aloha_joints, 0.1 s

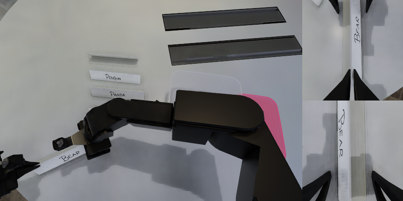R joints -77 -3 96 -76 -73 34 52, 343 191 21, -19 42 -89, 91 41 0, 69. L joints 90 -93 -107 118 66 -35 -39, 276 328 66, 26 -43 -86, -90 -42 -6, 5. Camera 271 2 562, 39 -2 -92, -1 -100 2
[1.577, -1.620, -1.873, 2.066, 1.157, -0.618, -0.685, 0.05, -1.344, -0.048, 1.678, -1.319, -1.272, 0.600, 0.914, 0.69]

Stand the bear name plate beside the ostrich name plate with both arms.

[1.577, -1.622, -1.873, 2.072, 1.158, -0.616, -0.685, 0.00, -1.343, -0.052, 1.679, -1.320, -1.273, 0.595, 0.919, 0.70]
